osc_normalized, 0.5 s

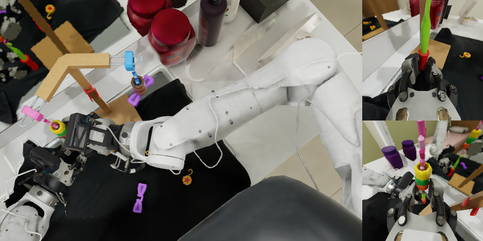R 482 115 218, 70 68 -21, 70 -72 0, 30. L 483 123 56, 38 -91 -17, -92 -40 4, 20. Camera 211 -7 980, 17 -13 -98, -61 -79 0

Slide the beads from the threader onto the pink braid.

[-0.002, 0.000, 0.119, 0.000, 0.000, 0.000, 1.00, 0.000, 0.000, 0.000, 0.000, 0.000, 0.000, 1.00]
